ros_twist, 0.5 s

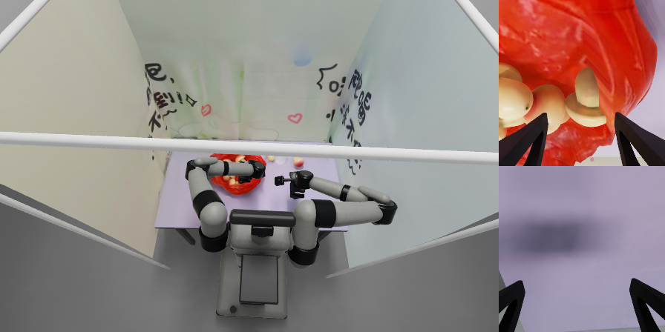R 306 -182 151, 1 -1 -100, 100 -1 1, 89. L 391 102 89, -3 36 -93, -100 -9 0, 57. Camera -198 27 1230, 50 2 -86, 5 -100 0

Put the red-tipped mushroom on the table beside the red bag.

right_twist: {linear: {x: 0.000, y: 0.000, z: 0.000}, angular: {x: 0.00, y: 0.00, z: 0.00}}
right_gripper: {position: 0.089}
left_twist: {linear: {x: -0.031, y: 0.029, z: -0.098}, angular: {x: 0.00, y: 0.00, z: 0.00}}
left_gripper: {position: 0.059}
